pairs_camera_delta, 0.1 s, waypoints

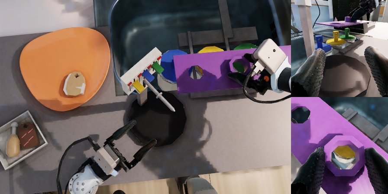R 222 -67 719, -60 -28 75, 63 -74 22, 48. L -12 85 707, 74 -67 7, 66 72 -20, 53. Camera 803, 0 -26 -97

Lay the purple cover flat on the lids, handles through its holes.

R: position x=-20 y=-31 z=+19 rotation rx=-0.5 ry=+1.6 rz=+0.1 grip=-13 | L: position x=+1 y=+0 z=-1 rotation rx=-0.1 ry=+0.0 rz=-0.1 grip=+1
